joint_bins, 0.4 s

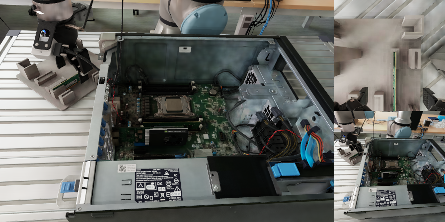R joints 15 -91 140 -139 -90 -34, 216 -302 44, 0 0 -100, 65 76 0, 87. Camera 741 -111 486, -66 10 -75, 7 100 7

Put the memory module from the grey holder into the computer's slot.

128 128 128 128 128 128 46
